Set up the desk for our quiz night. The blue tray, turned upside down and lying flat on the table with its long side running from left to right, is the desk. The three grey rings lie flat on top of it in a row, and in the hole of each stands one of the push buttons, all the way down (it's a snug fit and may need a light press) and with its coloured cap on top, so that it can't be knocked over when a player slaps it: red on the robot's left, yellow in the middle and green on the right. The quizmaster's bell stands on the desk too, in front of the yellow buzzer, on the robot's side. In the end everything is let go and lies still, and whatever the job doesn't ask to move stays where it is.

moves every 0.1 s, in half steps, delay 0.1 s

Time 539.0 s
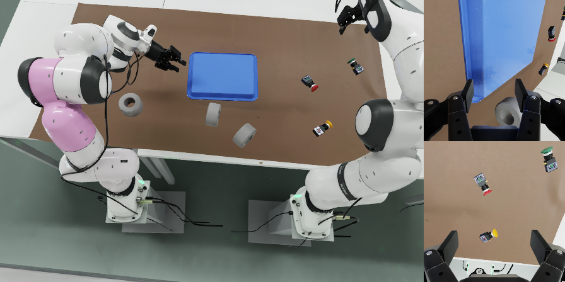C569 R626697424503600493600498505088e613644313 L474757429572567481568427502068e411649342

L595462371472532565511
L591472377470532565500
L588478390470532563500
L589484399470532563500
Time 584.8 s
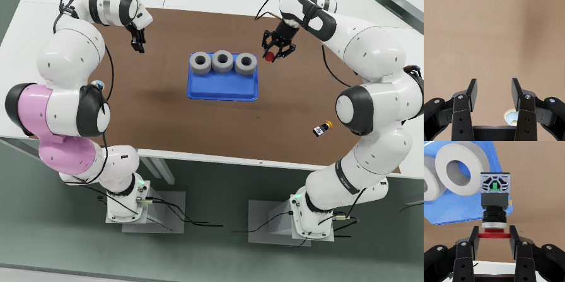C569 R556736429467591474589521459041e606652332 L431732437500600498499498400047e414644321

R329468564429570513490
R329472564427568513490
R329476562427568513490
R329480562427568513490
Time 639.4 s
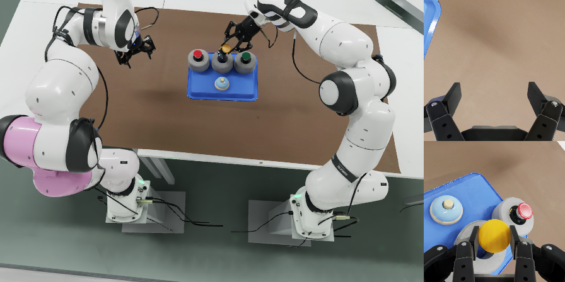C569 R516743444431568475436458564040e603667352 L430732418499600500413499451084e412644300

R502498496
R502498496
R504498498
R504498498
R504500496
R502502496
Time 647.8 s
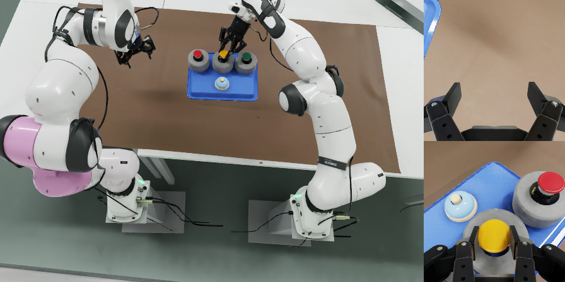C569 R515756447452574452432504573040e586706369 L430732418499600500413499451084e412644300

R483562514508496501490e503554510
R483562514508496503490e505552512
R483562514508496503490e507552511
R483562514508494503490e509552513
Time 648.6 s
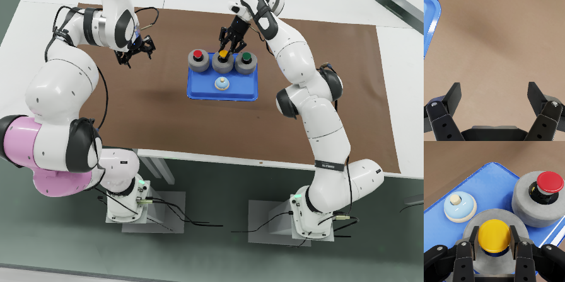C569 R514756447452573452432504573040e585707369 L430732418499600500413499451084e412644300

R483562514510494501490e515546513
R483562512510492501490e515544513
R483562512510492501490e513540511
R483562512510492501490e513538511
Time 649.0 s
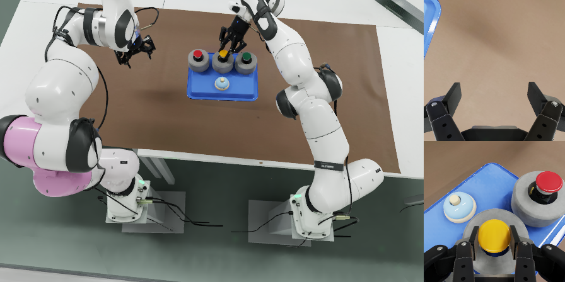C569 R514756447451573452433504574040e585708369 L430732418499600500413499451084e412644300

R483562512510492501490e513538511
R483562512510492501490e513538511
R483562512510494501490e513536511
R483560514508496501490e511532509
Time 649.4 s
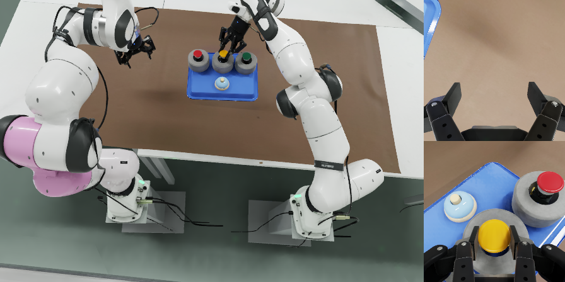C569 R515756447452573452432503573040e585709369 L430732418499600500413499451084e412644300

R483560514508496501490e509532507
R483560514508496499490e509532507
R483560514508496499490e509532507
R489538507504498500490
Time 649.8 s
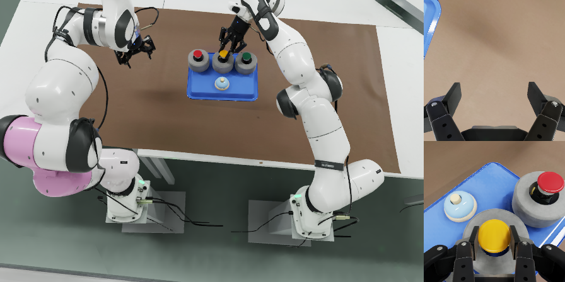C569 R515756447453574452431503572040e586709369 L430732418499600500413499451084e412644300

R494516503500502498490
R498506500498502500516
R500498498500502498516
R498498496500500500516
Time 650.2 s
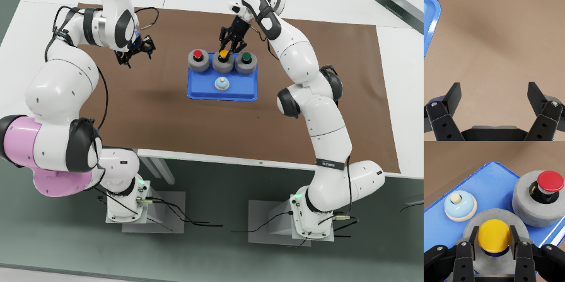C569 R515756447452573452432504573043e586709369 L430732418499600500413499451084e412644300

R493498495500498500511e489486493
R489488493506496497500
R483478491512494497500e470448475
R479464490516492495460
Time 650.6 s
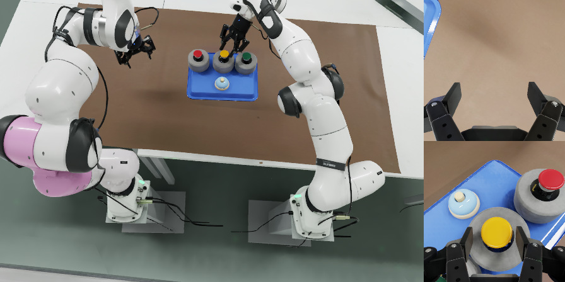C569 R517754448454575453432505573056e585705368 L430732418499600500413499451084e412644300

R477452488522488494460
R475462486518488498460
R477480486514490501460
R485510489508490503475
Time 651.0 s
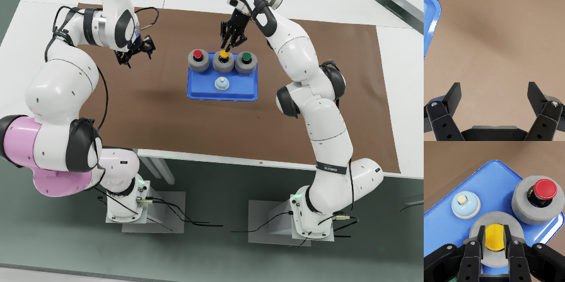C569 R516746447459581458431502572020e582698365 L430732418499600500413499451084e412644300

R489532493504492504486
R489540493502492504500
R488540495502492502500
R486538495504492502500
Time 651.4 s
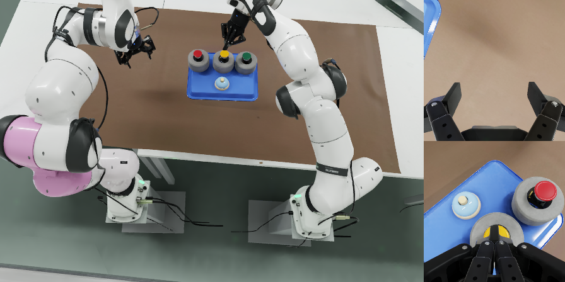C569 R516747447459581459431501572000e581694363 L430732418499600500413499451084e412644300

R482538496504492502500
R480542496506492503500
R480544498506492501500
R480544498504492502500e484512497
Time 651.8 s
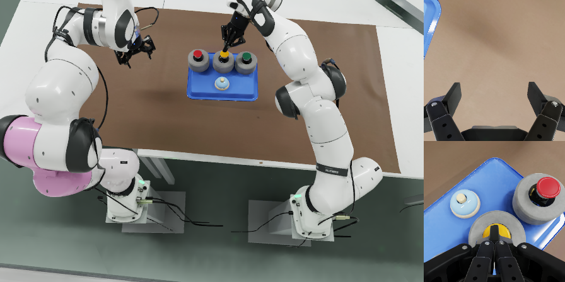C569 R516750447459581459431501572000e580694362 L430732418499600500413499451084e412644300

R480542498504492502500
R480544502506490501500
R476548504506490503500
R476548506506492503500
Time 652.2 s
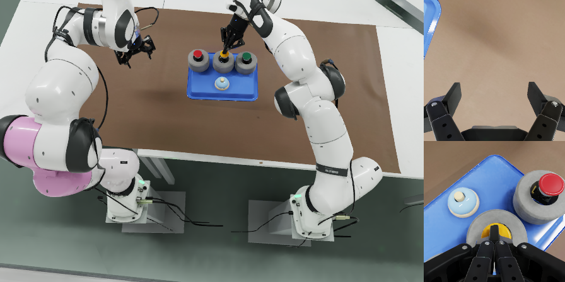C569 R515753447459581459431502572000e580694362 L430732418499600500413499451084e412644300

R474550506504492504500
R474550506504492504500
R474550506504492504500
R474550506504492504500
R474550506504492504500
R474550506504492504500
R474550506504492504500
R474550506504492504500
R474550506504492504500
R470556507504492504500
R467564509504492504500
R465570509504492504500
R461574510504492504500
R461580510504492502500
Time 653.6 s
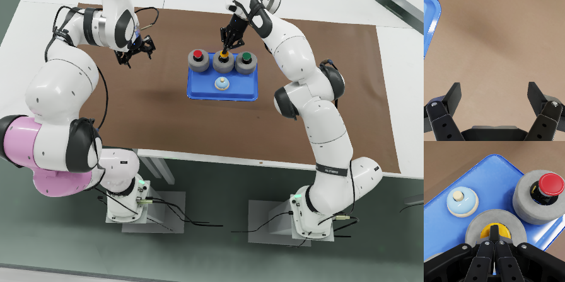C569 R515753447459582459430501572000e579695363 L430732418499600500413499451084e412644300

R459584510504494502500
R459590510502494502500
R459594510502494502500
R463594509
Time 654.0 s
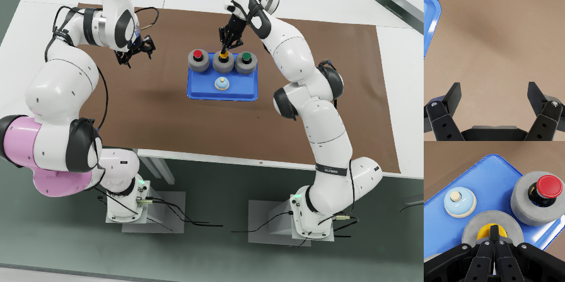C569 R514753447460582459429500571000e579696363 L430732418499600500413499451084e412644300

R467592509
R471590509
R500500500500500500500
R500500500
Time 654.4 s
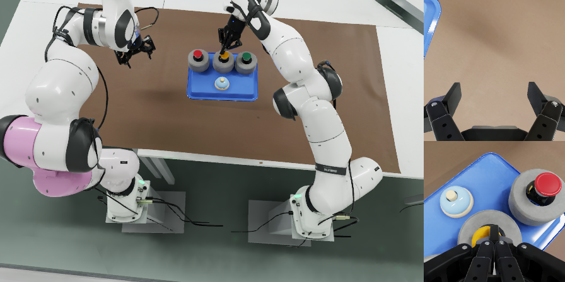C569 R513755448459582459430500571000e580698364 L430732418499600500413499451084e412644300

hold
R496504496
R491508493
R487510489
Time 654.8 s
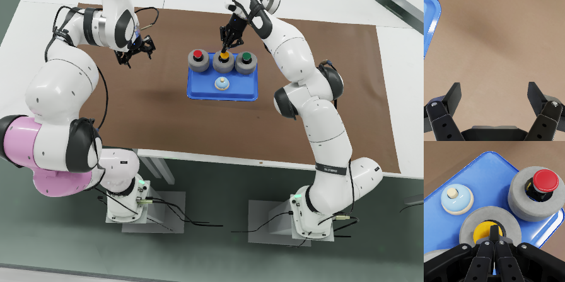C569 R515754449459582460431500572000e580697364 L430732418499600500413499451084e412644300

R487510489
R487510489
R487506489
R489502491
R491486495
R496472498
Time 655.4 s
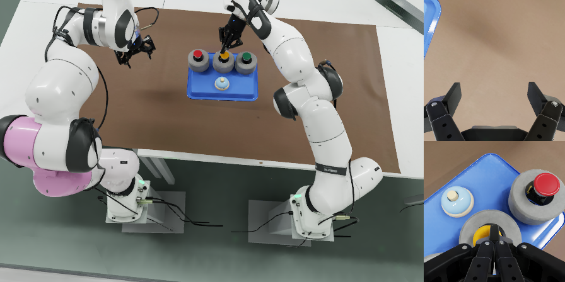C569 R513753448459582459430501572000e580697364 L430732418499600500413499451084e412644300

R516444497500500500540
R534420495500500500540
R581418485500500500540
R620424475500500500540
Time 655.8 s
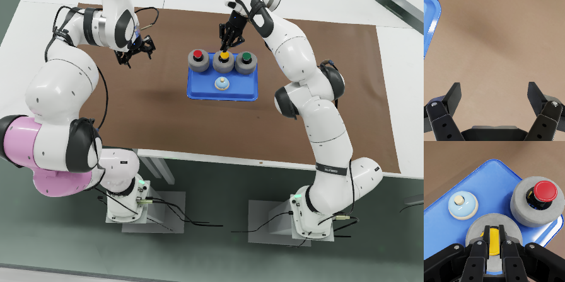C569 R517745447460582459430501571026e581692362 L430732418499600500413499451084e412644300

R649440460500500502539
R660452445499498506527
R657466433497498506515
R648478432499498506500
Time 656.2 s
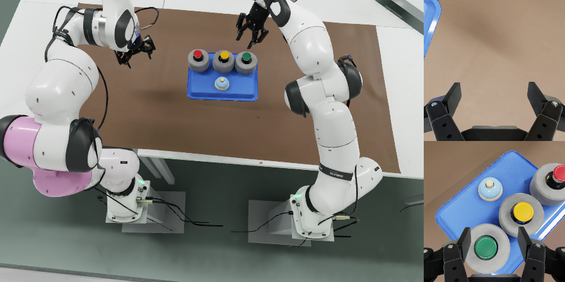C569 R541736444461583460431502572065e586677355 L430732418499600500413499451084e412644300

R631490438499498506500e548408435
R614496447501498506500e547426445
R589500462503498508500
R572500473505498508500
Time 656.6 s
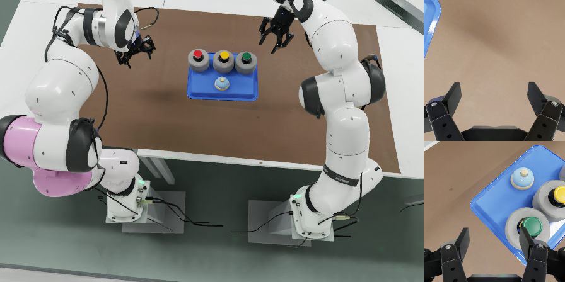C569 R562734436461581457431504572065e592666348 L430732418499600500413499451084e412644300

R549502485507498505500
R532502495506498503500
R516502503508498503500
R509502507508498501500
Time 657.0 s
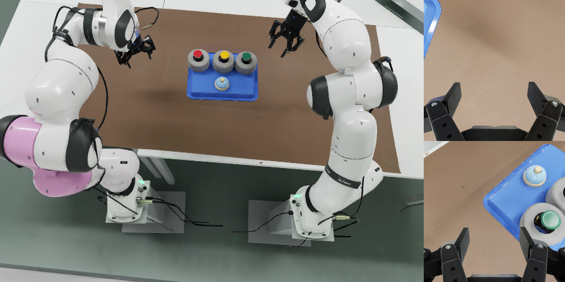C569 R568734432459581457431504572065e595662345 L430732418499600500413499451084e412644300

R505502512508498501500
R503500512508498501500
R503500512508496501500
R503500512508496501500
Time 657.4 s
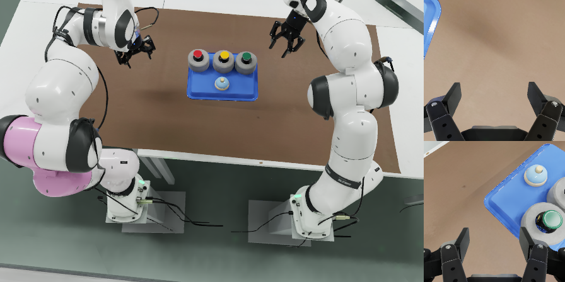C569 R568735433459581458431503572065e595662345 L430732418499600500413499451084e412644300

R503498508506498501500
R500498504
hold
hold
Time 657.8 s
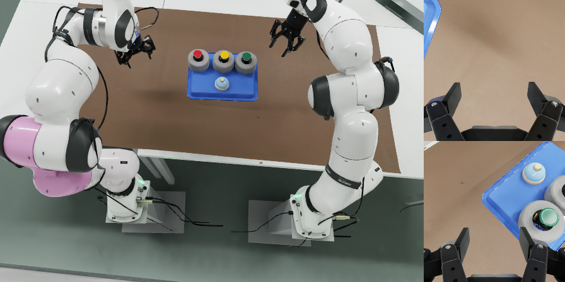C569 R568734434459582459430501571065e595661344 L430732418499600500413499451084e412644300

hold
hold
hold
hold
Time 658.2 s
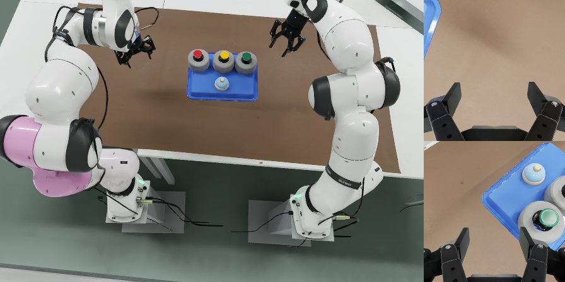C569 R568734433459582459430501571065e595661344 L430732418499600500413499451084e412644300

hold
hold
hold
hold
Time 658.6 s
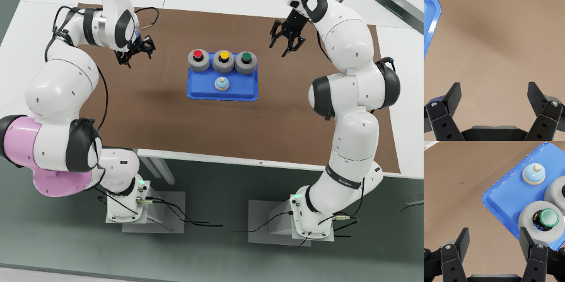C569 R568734433459582459430501571065e595661344 L430732418499600500413499451084e412644300

hold
hold
hold
hold
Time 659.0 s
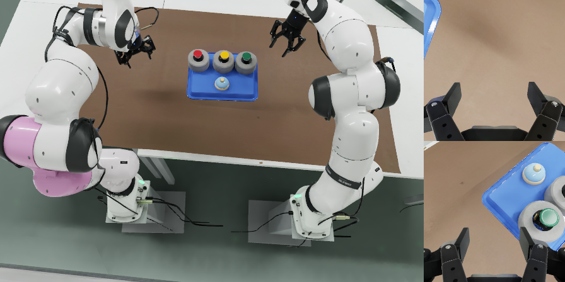C569 R568734433459582459430501571065e596661344 L430732418499600500413499451084e412644300

hold
hold
hold
hold
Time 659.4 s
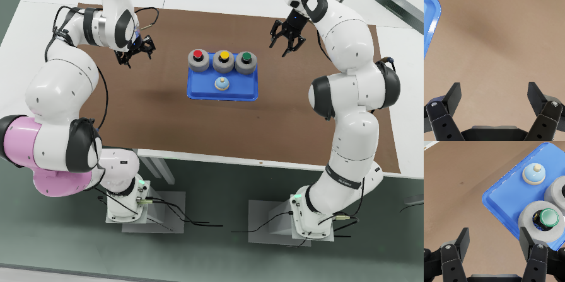C569 R568734433459582459430501571065e596661344 L430732418499600500413499451084e412644300

done
